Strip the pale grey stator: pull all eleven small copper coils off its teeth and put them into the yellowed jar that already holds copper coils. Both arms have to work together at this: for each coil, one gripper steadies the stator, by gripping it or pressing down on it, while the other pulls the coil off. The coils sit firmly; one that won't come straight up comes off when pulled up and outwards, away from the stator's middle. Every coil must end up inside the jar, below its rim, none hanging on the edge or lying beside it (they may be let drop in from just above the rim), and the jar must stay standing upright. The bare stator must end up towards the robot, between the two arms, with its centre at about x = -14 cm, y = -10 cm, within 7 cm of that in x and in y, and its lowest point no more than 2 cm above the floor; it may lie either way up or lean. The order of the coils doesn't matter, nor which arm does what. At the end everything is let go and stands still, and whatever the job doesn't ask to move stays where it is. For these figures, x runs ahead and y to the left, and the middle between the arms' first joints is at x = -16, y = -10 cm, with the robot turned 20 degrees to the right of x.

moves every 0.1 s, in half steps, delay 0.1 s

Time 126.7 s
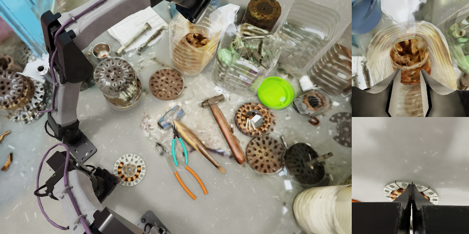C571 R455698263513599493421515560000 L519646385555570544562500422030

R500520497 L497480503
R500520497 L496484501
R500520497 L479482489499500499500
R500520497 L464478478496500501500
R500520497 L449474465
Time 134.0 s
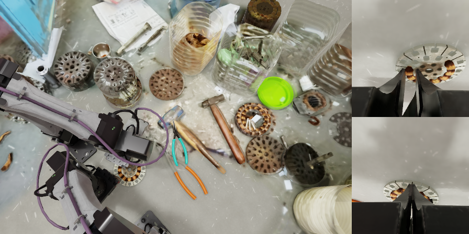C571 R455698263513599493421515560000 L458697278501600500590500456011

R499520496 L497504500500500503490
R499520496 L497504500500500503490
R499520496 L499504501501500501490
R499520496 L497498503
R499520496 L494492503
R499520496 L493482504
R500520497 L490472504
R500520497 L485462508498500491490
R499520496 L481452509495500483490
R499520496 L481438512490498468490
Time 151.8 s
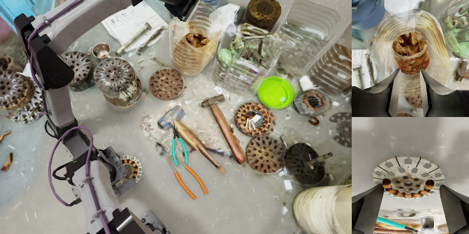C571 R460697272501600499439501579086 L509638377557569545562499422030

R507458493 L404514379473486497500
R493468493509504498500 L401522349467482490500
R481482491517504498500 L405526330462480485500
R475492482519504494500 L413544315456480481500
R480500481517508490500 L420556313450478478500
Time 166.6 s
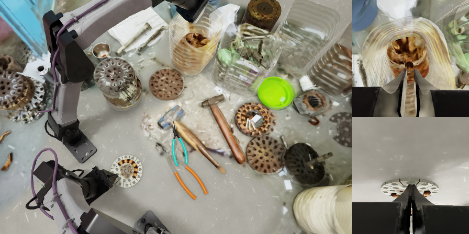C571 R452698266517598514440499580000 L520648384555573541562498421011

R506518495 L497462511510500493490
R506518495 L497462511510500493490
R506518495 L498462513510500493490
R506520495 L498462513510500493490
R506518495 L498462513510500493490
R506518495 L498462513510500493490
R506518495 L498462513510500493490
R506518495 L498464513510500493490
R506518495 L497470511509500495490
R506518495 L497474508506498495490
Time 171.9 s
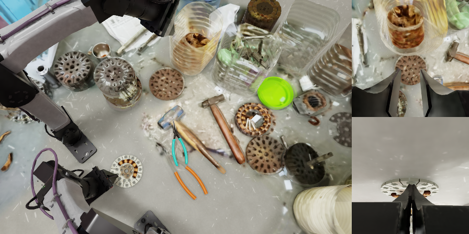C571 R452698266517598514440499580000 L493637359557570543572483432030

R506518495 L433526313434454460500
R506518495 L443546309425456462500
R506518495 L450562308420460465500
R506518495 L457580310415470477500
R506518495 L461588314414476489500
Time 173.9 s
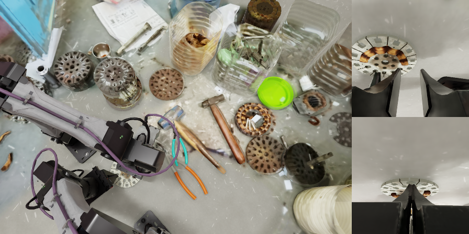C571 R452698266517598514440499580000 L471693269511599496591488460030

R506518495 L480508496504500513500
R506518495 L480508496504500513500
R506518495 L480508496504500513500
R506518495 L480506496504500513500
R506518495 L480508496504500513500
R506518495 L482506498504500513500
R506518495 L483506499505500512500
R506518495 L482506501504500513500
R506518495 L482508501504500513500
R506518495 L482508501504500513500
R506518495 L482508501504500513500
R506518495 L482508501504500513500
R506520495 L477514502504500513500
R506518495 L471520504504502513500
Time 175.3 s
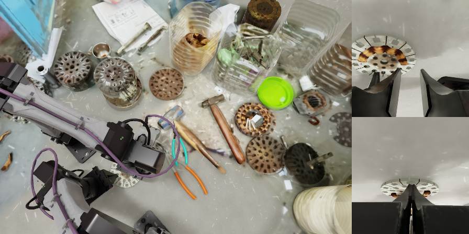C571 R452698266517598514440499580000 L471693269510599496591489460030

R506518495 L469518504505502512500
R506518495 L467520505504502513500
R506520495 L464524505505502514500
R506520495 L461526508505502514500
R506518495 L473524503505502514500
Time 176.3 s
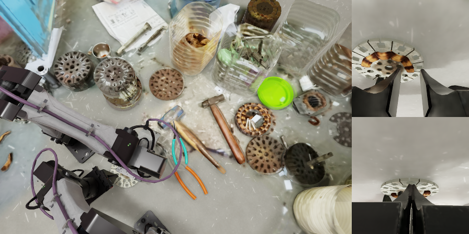C571 R452698266517598514440499580000 L469697268502600499591498458030

R506520495 L497508503
R506518495 L497508503
R506518495 L497508503
R506518495 L497508503
R506518495 L497508503
R506518495 L494508503
R506518495 L494508503
R506518495 L494508503
R506518495 L494508503
R506518495 L494508503
R506518495 L494508503
R506520495 L494508503
R506518495 L494508503
R506518495 L494508503500500500470
R506518495 L494508503500500500470
R506518495 L499508501500500500485
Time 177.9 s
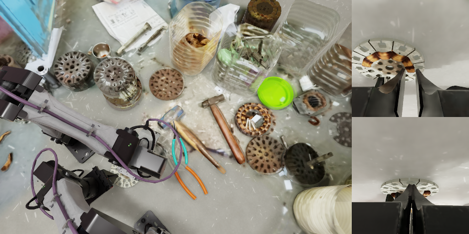C571 R453698266517597514440499580000 L469697268503600499591497458012

R506520495 L496508504501500501489
R506518495 L496508504501500501489
R506518495 L496508504501500501489
R506518495 L497502503
R505518493 L497496503
R506520495 L499486501
R506518495 L503476500
R506518495 L514448498496500490490
R505518493 L524422497493500477490
R505520493 L521398505488496465490
R505518493 L515384516485494457490
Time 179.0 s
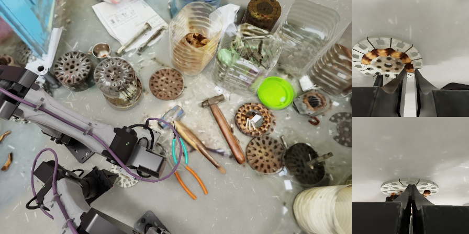C571 R453698267518597514440499580000 L471692268511599496590489458012

R505518493493500498500 L512372543486492448490
R505518493493500498500 L509374570488490446490
R505518493493500498500 L516358604502490436490
R505518493 L524342624515494430490
R505518493 L527358649537500442490
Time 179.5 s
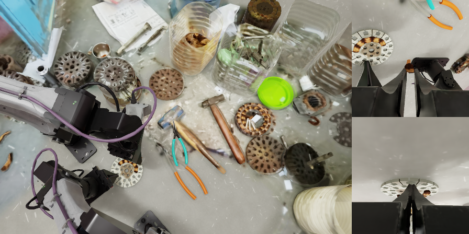C571 R453698267518597514440499580000 L477664282553585492580447470012

R505518493 L535374663555504453490
R505518493 L540388675568512471490
R505518493 L538396682579516483490
R505518493 L549400688582524495490
R505518493 L556408690586530506490
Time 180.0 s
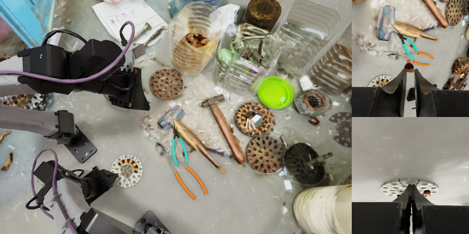C571 R453698267518597514440499580000 L484646317566572522572449453012

R505518493 L567418696583534514490
R505518493 L574426698580538519490
R505518493 L582438698571536519490
R505518493 L590448694566534519490
R505518493 L595462679552526512490
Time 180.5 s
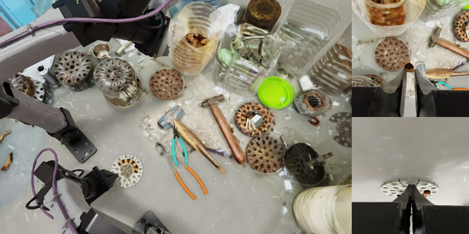C571 R453698267518597514440499580000 L498639355560570539567484427012

R505518493 L599470669544520506490
R505518493 L594478642533512500490
R505518493 L587482623524506494490
R505518493 L575482594519504491490
R505518493 L563480578515502489490
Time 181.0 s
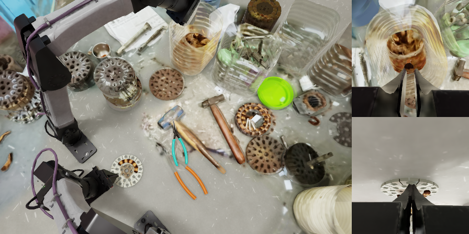C571 R453698267518597514440499580000 L517642381558568545562498421012

R505518493 L545478559515502489490
R505518493 L535476547512500489490
R505518493 L505490520503500500490
R505518493 L482500501495500507490
R505518493 L476500497497500508490
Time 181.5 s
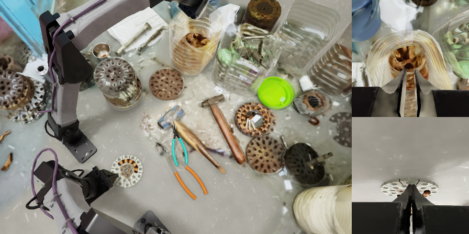C571 R453698267518597514440499580000 L522644386559567545561499421012

R505518493 L480498499497500506490
R505518493 L486492505
R505518493 L490488507
R505518493 L490486507
R505518493 L491486508
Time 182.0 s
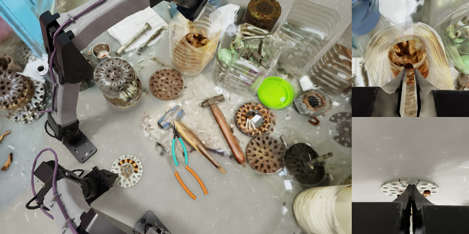C571 R453698267518597514440499580000 L520645384557570544562499421012

R505518493 L491486508
R505518493 L491486508
R505518493 L491486508
R505518493494500497500 L491486508
R505518493 L491486508
R505518493493500498500 L491486508
R505518493493500498500 L491486508
R505518493493500498500 L493486507
R505518493 L494486505
R505518493493500498500 L499486501
R505518493 L500484500
R505518493 L501484499
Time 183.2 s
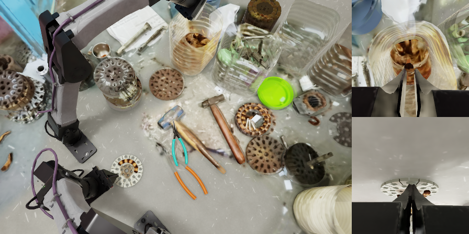C571 R453698267518597514440499580000 L519645385556570544562500421012

R505518493 L501484499501500499519
R505518493 L501484499503500497519
R505518493 L503482500503502497517
R505518493 L504484502
R505518493 L503484500
R505518493 L503484500
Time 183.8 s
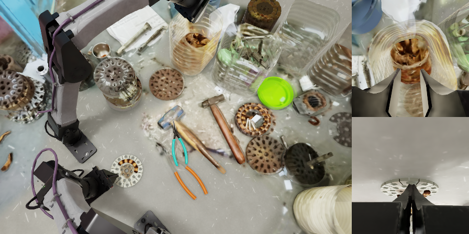C571 R453698267518597514440499580000 L519645385556570544562500421030

R505518493 L503484500
R505518493 L486482491500500500500
R505518493 L470478482497500503500
R505518493 L456474467496498501500
R505518493 L446468455494496500500
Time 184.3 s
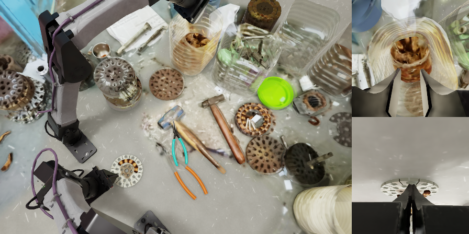C571 R453698267518597514440499580000 L517646384554572543562500421030

R505518493 L430462431490490495500
R505518493 L425460417486486491500
R505518493 L412466391475472482500
R505518493 L408470372466462474500
R505518493 L409484355454448464500
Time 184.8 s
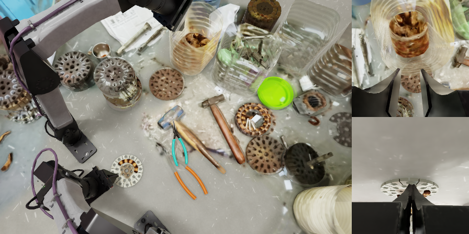C571 R453698267518597514440499580000 L499641368552575541570491429030

R505518493 L418490345445440458500
R505518493 L431506338437434454500
R505518493 L443516341432432451500
R505518493 L450532340424432455500
R505518493 L455540341420434456500
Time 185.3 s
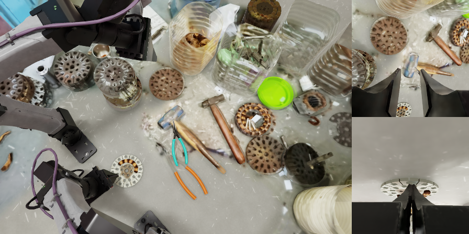C571 R453698267518597514440499580000 L482642338557574537582453467030

R505518493 L460554334414440462500
R505518493 L460568328408444467500
R505518493 L463590325409456489500
R505518493 L467606327409466507500
R505518493 L471624343430480536500
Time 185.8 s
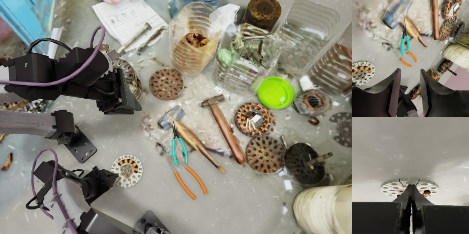C571 R453698267518597514440499580000 L473656302562577512576437514030

R505518493 L470638354449490557500
R505518493 L482624382473502562500
R505518493 L489610407491508562500
R505518493 L492594434503510554500
R505518493 L494578446506512546500
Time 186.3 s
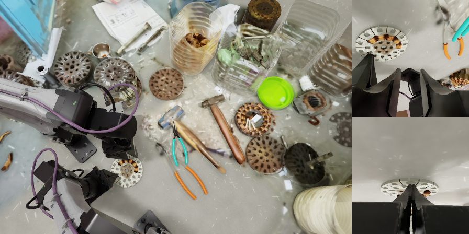C571 R453698267518597514440499580000 L468683279523597495596478516030

R505518493 L499560460507508534500
R505518493 L499552469507506529500
R505518493 L497536479505504520500
R505518493 L498524486503502516500
R505518493 L509510486500500503500
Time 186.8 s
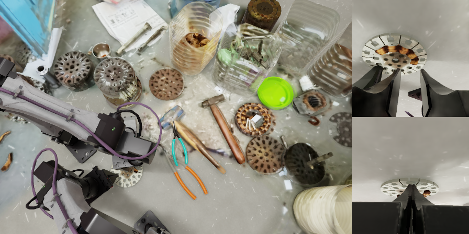C571 R453698267518597514440499580000 L468693274504600499599496510030

R505518493 L519502485496500493500
R505518493 L515498487496500493500
R505518493 L508500488
R505518493 L498500491
R505518493 L496500493
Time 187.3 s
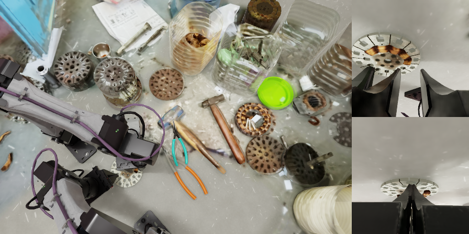C571 R453698267518597514440499580000 L471693273508600498599493510030

R505518493 L493500493
R505518493 L493502493
R505518493 L493500493
R505518493 L492502494
R505518493 L492502494
R505518493 L492502494
R505518493 L492502494
R505518493 L492502494
R505518493 L492502494
R505518493 L493502495
R505518493 L493502498
R505518493 L494502500
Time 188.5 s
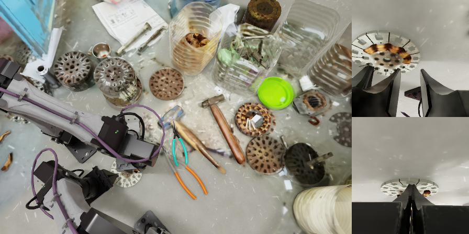C571 R453698267518597514440499580000 L471693273508600498599492510030

R505518493 L494502500
R505518493 L494502500
R505518493 L494502500
R505518493 L496502501
R505518493 L494502503
R505518493 L494502503
R505518493 L494502503
R505518493 L494502503
R505518493 L487512504503500506500
R505518493 L480522508504500510500
R505518493 L478524509505500512500
R505518493 L477528510504500513500
R505518493 L491520505504500510500
R505518493 L504514499501500507500
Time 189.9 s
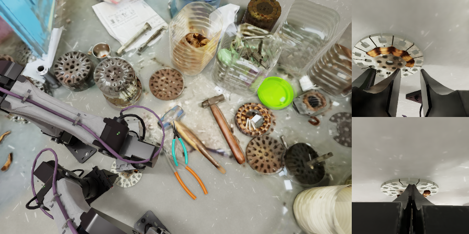C571 R453698267518597514440499580000 L469695273505600499599496510030

R505518493 L507516499502500509500
R505518493 L510514499504500507500
R505518493 L507508499
R505518493 L500506500501500501500
R505518493 L499506501
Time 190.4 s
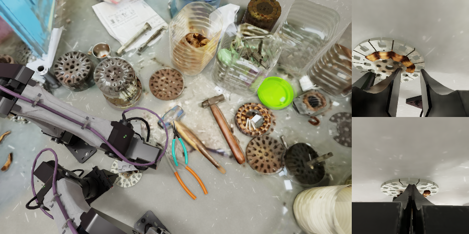C571 R453698267518597514440499580000 L470697273500600500600499510030

R505518493 L499506501
R505518493 L499506501
R505518493 L499506501
R505518493 L499506501
R505518493 L499506501
R505518493 L499506501
R505518493 L497506500
R505518493 L497506500
R505518493 L497506500
R505518493 L497506500
R505518493 L497506500
R505518493 L497506500
R505518493 L499506501499500501470
R505518493 L499506501499500501470
R505518493 L493506504501500504485
R505518493 L496506504503500503490
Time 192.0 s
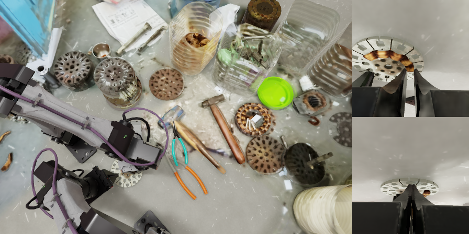C571 R453698267518597515440499580000 L470697272501600499600499510011

R505518493 L496506504503500503490
R505518493 L496506504503500503490
R505518493 L496500504
R505518493 L496494504
R505518493 L500484506
R505518493 L503474506
R505518493 L513448505498500491490
R505518493 L521422502492498480490
R505518493 L518400514489496467490
R505518493 L516382523487492455490
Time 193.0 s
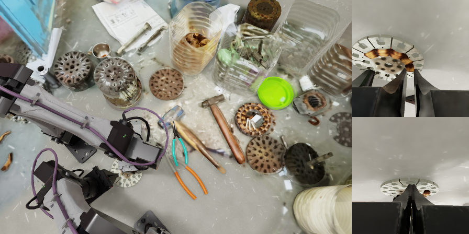C571 R453698267518597515440499580000 L471693272506600497599494510011

R505518493 L523354549489492440490
R505518493 L525344569493494433490
R505518493 L523336603512504427490
R505518493 L522336626529510425490
R505518493 L527350649555522439490
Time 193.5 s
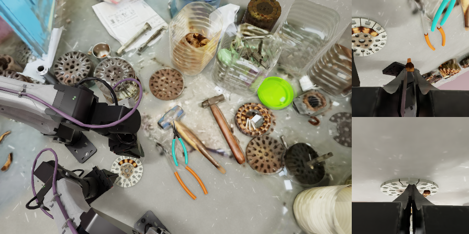C571 R453698267518597515440499580000 L477666287548587496586453518011

R505518493 L536358662575530451490
R505518493 L541370668591542472490
R505518493 L541378673600548485490
R505518493 L548388675603554498490
R505518493 L551394678605558505490
